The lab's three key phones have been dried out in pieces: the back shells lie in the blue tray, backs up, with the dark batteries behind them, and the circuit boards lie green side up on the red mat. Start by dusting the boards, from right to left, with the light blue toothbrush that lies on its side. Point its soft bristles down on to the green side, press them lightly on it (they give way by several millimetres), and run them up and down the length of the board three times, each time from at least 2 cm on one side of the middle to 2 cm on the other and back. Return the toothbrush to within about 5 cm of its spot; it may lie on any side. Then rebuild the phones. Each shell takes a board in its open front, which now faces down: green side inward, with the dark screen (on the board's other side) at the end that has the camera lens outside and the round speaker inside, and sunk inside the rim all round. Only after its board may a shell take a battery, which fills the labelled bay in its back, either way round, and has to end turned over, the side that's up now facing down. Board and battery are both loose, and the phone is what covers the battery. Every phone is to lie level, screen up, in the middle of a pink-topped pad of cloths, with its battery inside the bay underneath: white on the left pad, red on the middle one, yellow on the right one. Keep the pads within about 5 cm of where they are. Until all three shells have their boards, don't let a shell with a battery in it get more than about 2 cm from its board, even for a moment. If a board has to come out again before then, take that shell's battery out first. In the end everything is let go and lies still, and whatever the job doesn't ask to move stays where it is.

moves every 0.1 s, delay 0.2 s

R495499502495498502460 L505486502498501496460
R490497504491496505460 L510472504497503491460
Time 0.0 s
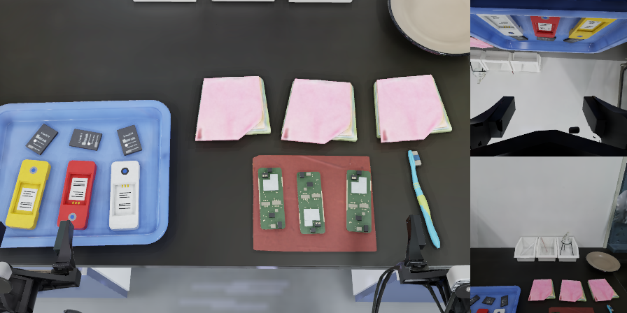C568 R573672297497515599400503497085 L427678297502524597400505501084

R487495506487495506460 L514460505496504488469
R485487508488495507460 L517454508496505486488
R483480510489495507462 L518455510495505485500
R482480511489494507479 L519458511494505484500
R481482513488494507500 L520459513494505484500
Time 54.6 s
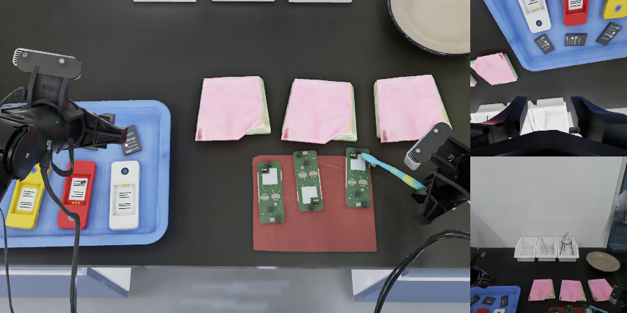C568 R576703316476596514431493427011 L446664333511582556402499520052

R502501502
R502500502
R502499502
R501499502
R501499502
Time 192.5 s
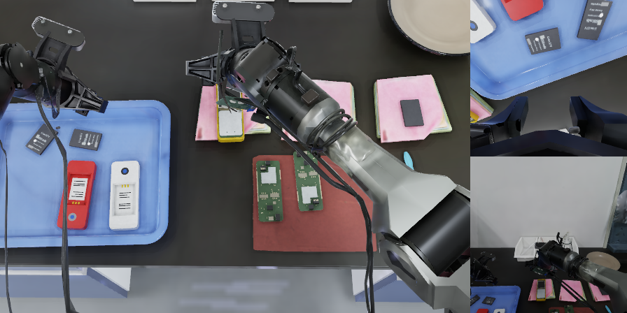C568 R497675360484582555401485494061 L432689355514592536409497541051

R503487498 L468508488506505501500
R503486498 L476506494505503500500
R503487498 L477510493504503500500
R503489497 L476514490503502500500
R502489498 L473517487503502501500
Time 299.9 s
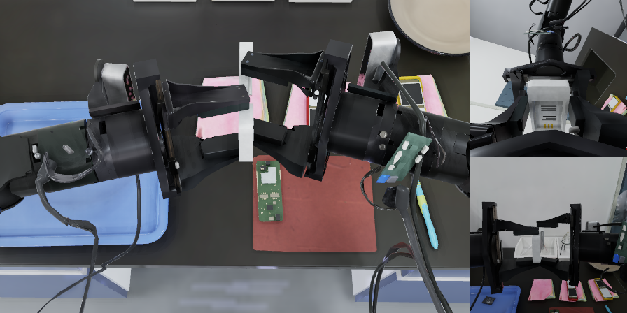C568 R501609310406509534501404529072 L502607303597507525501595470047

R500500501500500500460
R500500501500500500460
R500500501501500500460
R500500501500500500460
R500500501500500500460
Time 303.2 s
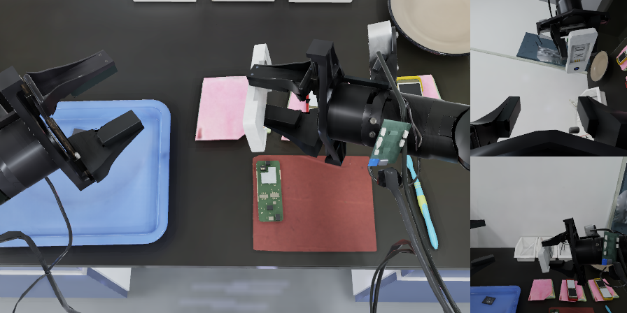C568 R505624318414534537475407527048 L471608312578502562512598482071

R496523518504499485490 L500503502
R497525520504499483490 L501503502
R497527523505499482490 L501504502
R498520519506499485490 L501504502
R499523521507499483490 L501503502
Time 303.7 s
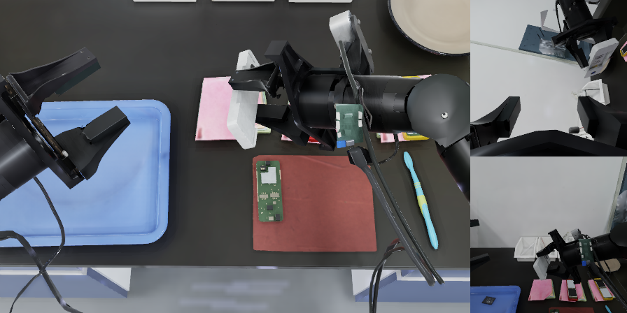C568 R502636325421552533454415525048 L469608313576501565513598483071

R499524524508499481490 L501502502
R500517520508499485490 L500502503
R501519523509499484490 L500502503
R502521526510498482490
R502513522510499485490
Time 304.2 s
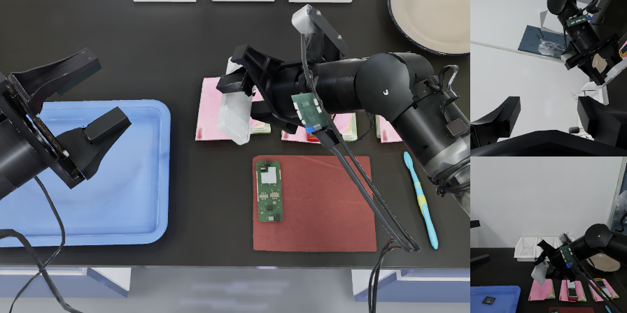C568 R500649331433569529435427522048 L469609313576502565513598482071

R503515524511499484490
R503516527513498482490
R503507523513499486490
R503510526514498484490
R503511529515498482490
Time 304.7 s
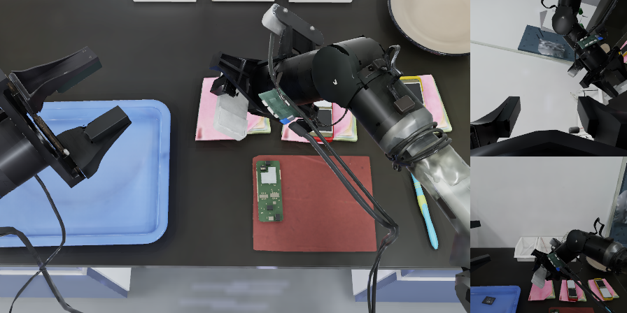C568 R498662339448581529420443515048 L469609313576502565513597482071

R502514534517497479490
R502517536517497477490
R504505528515497484490
R504503528516497485490
R503503531517496484490
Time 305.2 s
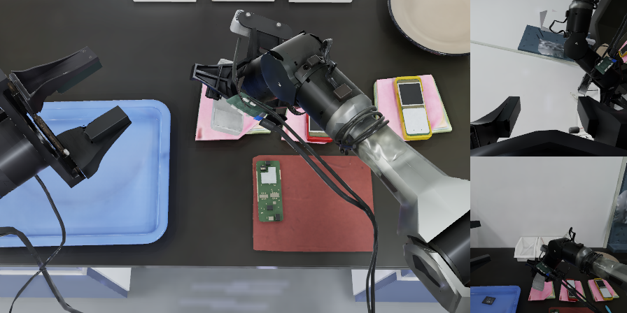C568 R496676347468589532407464507048 L469609313576502565513597482071

R503497528517497486490
R503502526515496486490
R504505525514496486490
R503506526514496486490
R504496522513497489490
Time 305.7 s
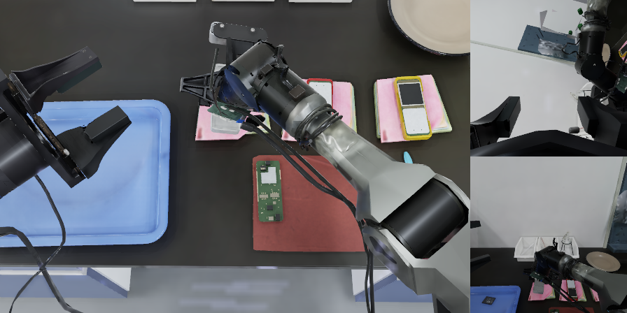C568 R495689353483592535402481501048 L469609313576502565513597482071

R506491518512497493490
R507486515510498495490
R507485515510498496490
R506485515510498496490
R506483515510497496490
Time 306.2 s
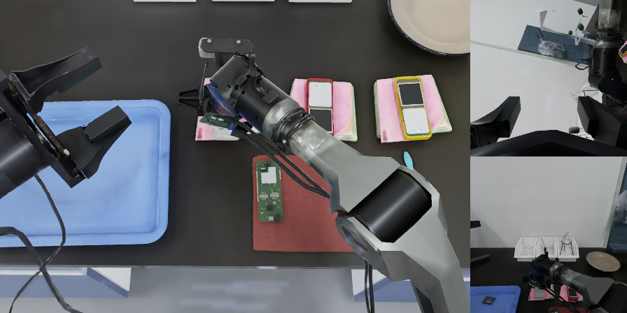C568 R495701355492594534400492499048 L469609313576502565513597482071

R505479515511497497490
R505477516511497497490
R505476516511497497490
R505476516511497497490
R505476515511497497490
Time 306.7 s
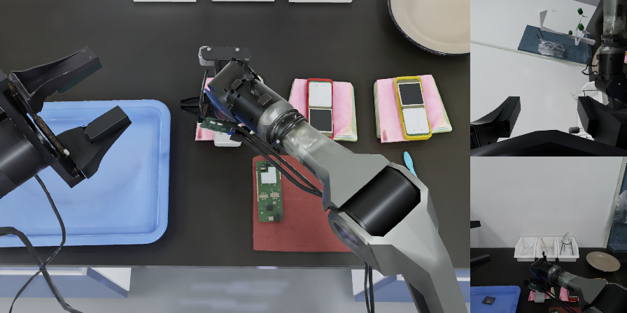C568 R495707355494595531400494499048 L469609313576502565513597482071

R505474515511497497490
R506473515512497497490
R506473514511497497490
R506473514511497497490
R506473514511498498490
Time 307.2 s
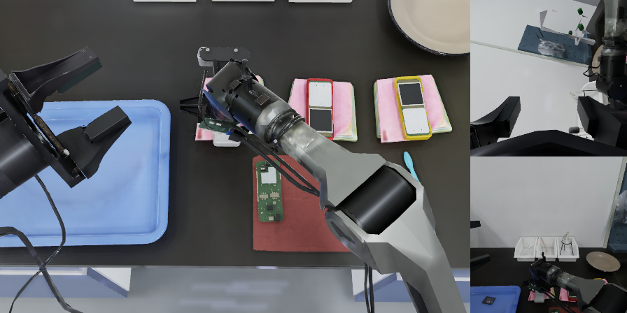C568 R495707355495595531400495499048 L469609313576502565513597482071

R506473514511498498490
R506474513510498498490
R505478511509498498490
R503484508506498499490
R502492504504499499490
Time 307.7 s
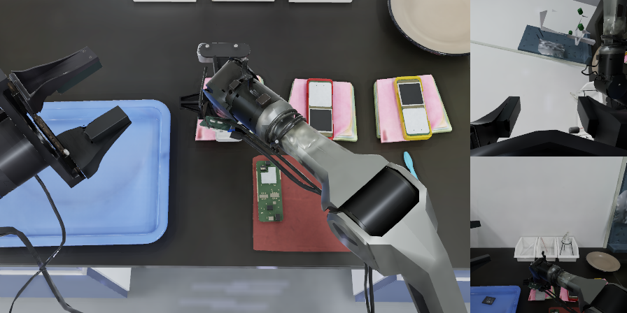C568 R496704357496593536400497497048 L469609313576502565513597482071

hold
hold
hold
hold
hold
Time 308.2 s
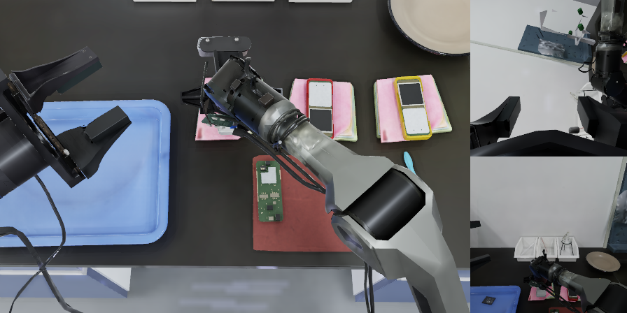C568 R497701359496592540400498496048 L469609313576502565513597482071

R499506499499500500490
R500510499498500499490
R500513499
R500513498497500498490
R500515499497500498490
R500516499497500498490
R500514499
R499512499
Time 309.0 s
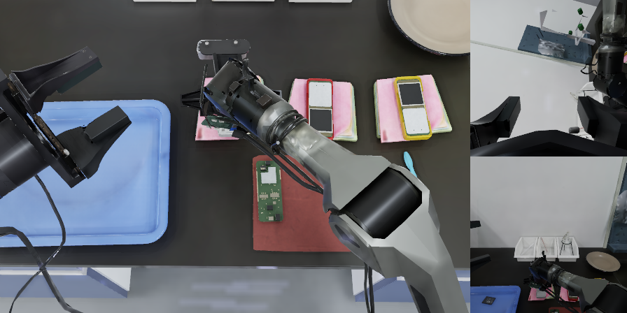C568 R497704358497592539400499496048 L469609313576502565513597482071

R499511500498500499490
R499509500
R500508500
R500505500
R499504500
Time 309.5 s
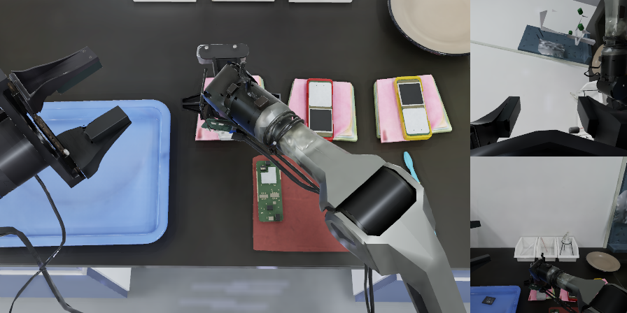C568 R497707358498593538400500495048 L469609313576502565513597482071

R499504500
R500504500
R500503499
R500503499
R500501499
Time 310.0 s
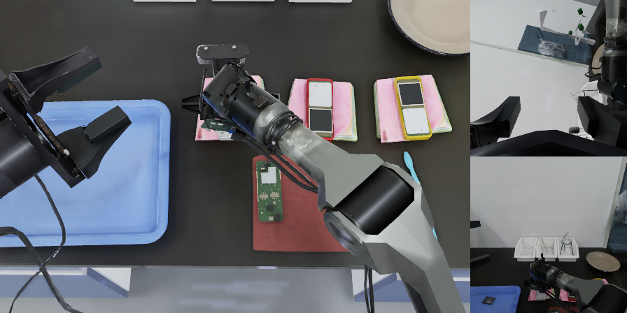C568 R496707358498593538400500495048 L469609313576502565513597482071

R501501498
R501501498
hold
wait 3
R501500500500500500514
R501500500500500500513
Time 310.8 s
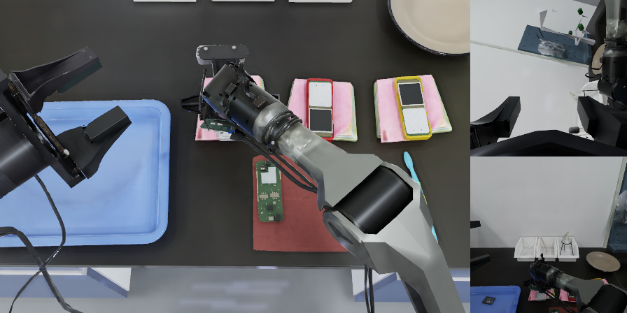C568 R496708358498593537400500496048 L469609313576502565513597482071

R501500500500500500512
hold
hold
hold
R502482496502500502500
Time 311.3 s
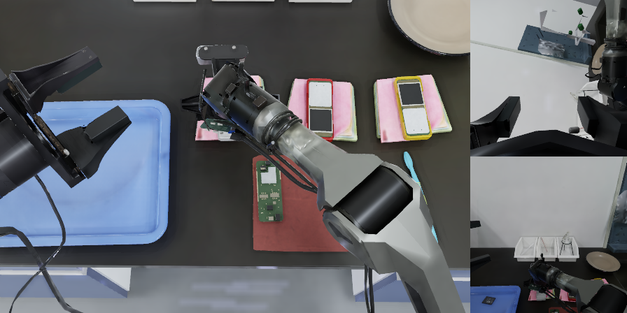C568 R496708358498593537400500496060 L469609313576502565513597482071

R503463491505501505500
R506461479504501506500
R507467470503501506500
R506480468502501505500
R508493466500501504500
R511499465500501504500
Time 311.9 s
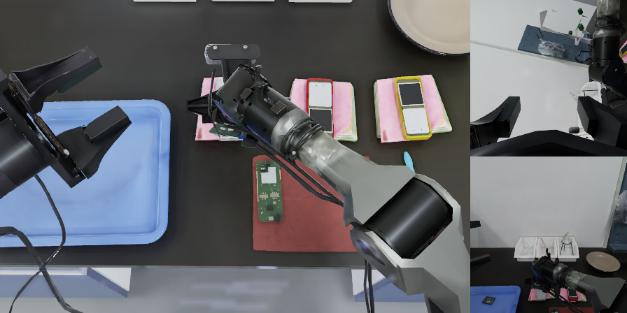C568 R500696351495592539400497496060 L469609313576502565513597482071

R512502467500501503500
R513505467499501503500
R514507467
R514509469499500502500
R515513468498500501500
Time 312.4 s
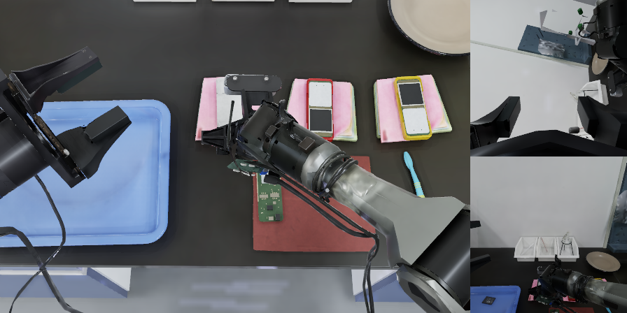C568 R506695335493593537400493498060 L469609313576502565513597482071

R515515470
R514516472498501500500
R509514481
R506517487497500499500
R505519491497500498500
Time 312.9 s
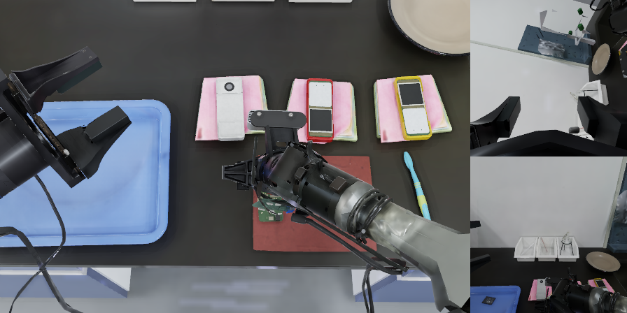C568 R513697322492593535400491499060 L469609313576502565513597482071

R504521491497500497500
R503520492497500497500
R502518493497500498500
R503517495497500498500
R503518495497500497500
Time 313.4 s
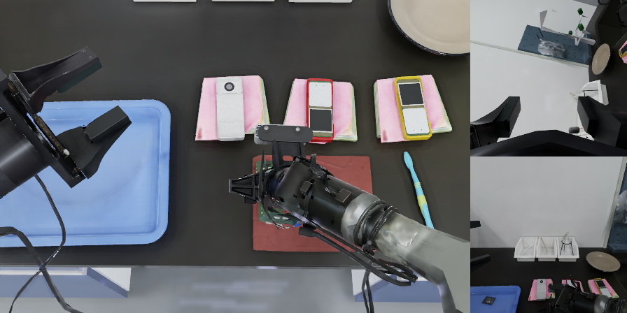C568 R516700317493594533400492500060 L469609313576502565513597482071

R503518494497500497500
R503518494497500497500
R502516495497500498500
R501514497498500498500
R500512499
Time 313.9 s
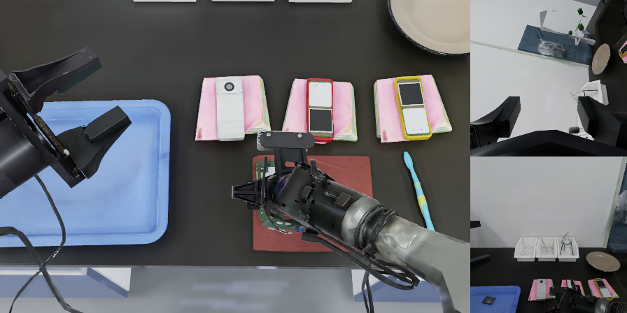C568 R517702316494595532400493500060 L469609313576502565513597482071

R500512499
R500512499
R500512499
R500511499
R501509499
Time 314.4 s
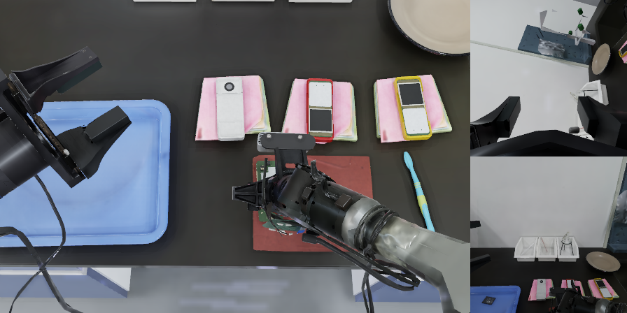C568 R517703315494595532400493500060 L469609313576502565513597482071

R501505499
R501502499
R500501500
hold
hold
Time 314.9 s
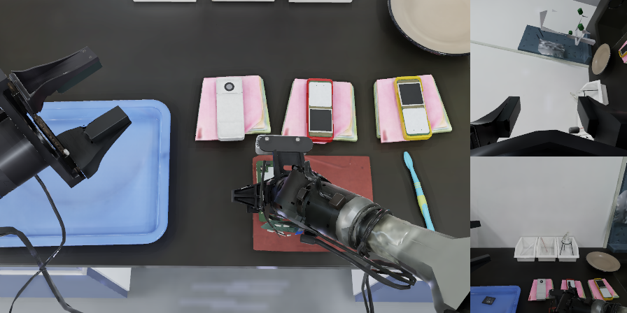C568 R517705315495595530400495500060 L469609313576502565513597482071

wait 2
R492499500500498500500
R485499500501497501500
R486503501500497500500
R491508501499499499500
R496510502498500498500
R497510502498500498500
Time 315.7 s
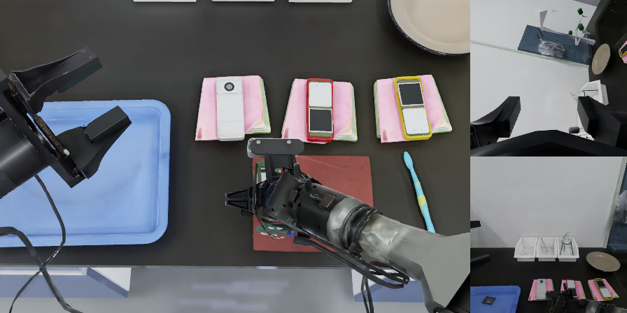C568 R514707314495595529400496498060 L469609313576502565513597482071

R497507503
R497505502499500499500
R498505502
R498505502499500499500
R498505502
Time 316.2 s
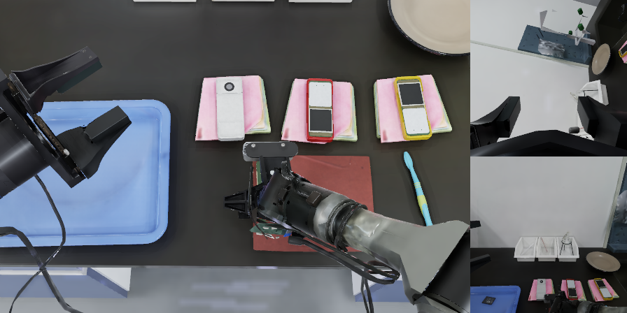C568 R514712314498596527400499497060 L469609313576502565513597482071

R498502502
R498501502
R499501501
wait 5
R500501500499501499460
R500501500499501499460
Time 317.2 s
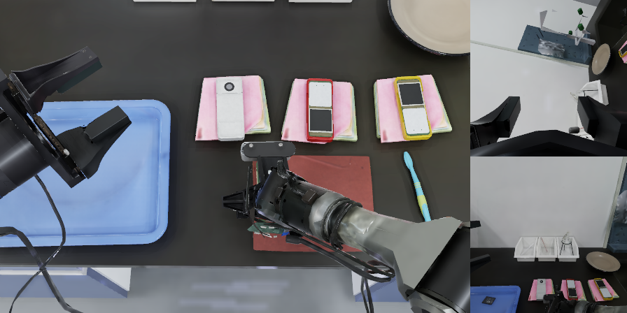C568 R514713315499596526400500497060 L469609313576502565513597482071

R500501500499501500460
R501501499499500500460
R501501499499500500460
R501501499499501500460
hold
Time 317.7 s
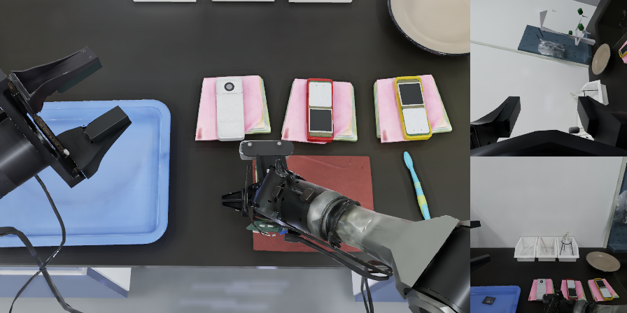C568 R513713315499596526400500497041 L469609313576502565513597482071

hold
R500486499502501503490
R500470500505501507490
R499457500507501510490
R499460502507500509490
R500459500504503512490
R502457497502507514490
R502460496501507513490
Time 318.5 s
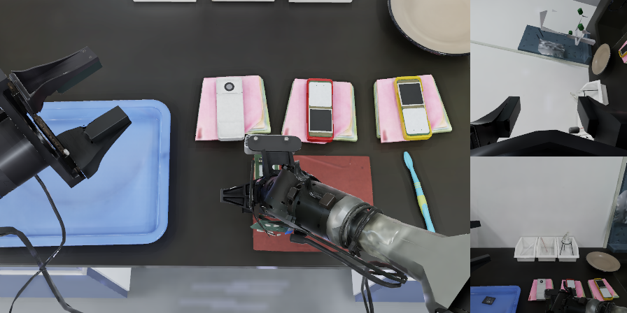C568 R512704315491595531400491499041 L469609313576502565513597482071

R499460495498508516490
R497461494495509518490
R494459493493510521490
R490456493493510523490
R486453495493509524490
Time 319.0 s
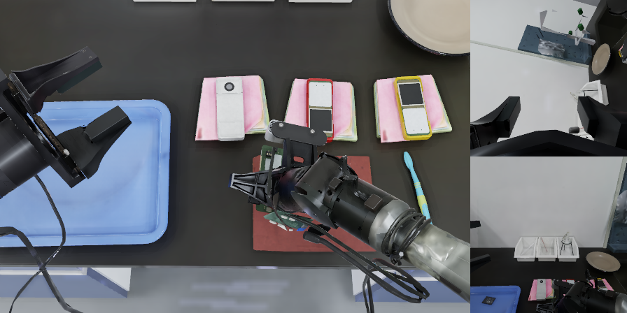C568 R513691312477593528405473512041 L469609313576502565513597482071

R484451496494508525490
R482448496495507527490
R481446496495506527490
R485458498498504520490
R486456499499503520490
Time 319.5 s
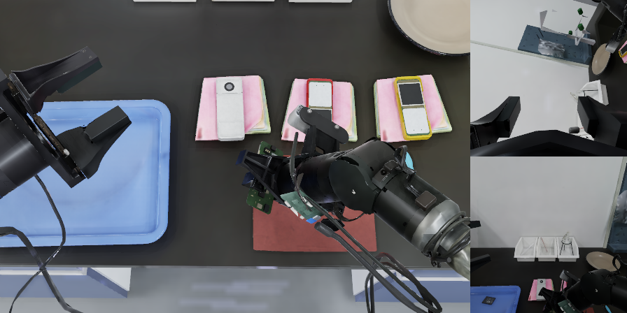C568 R509677309454586521419449529041 L469609313576502565513597482071

R486452499499503522490
R487455500499503520490
R487451499500503521490
R487447498500503522490
R489449498501502521490
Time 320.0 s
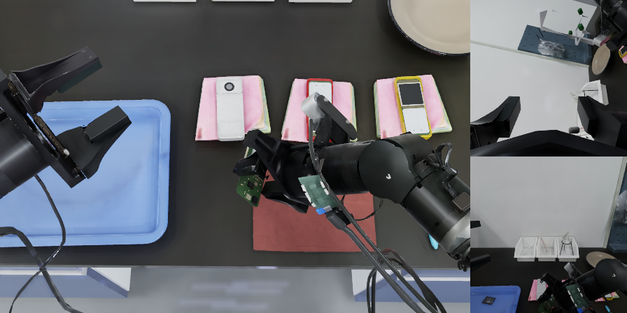C568 R505664308437575520433434535041 L469609313576502565513597482071

R489445498502502522490 L510499500499505500500
R490443497502501523490 L520498501498509500500
R491444497502501523490 L525497501498511500500
R492441496502501523490 L528495499499512500500
R494439495502501524490 L530495498499513500500
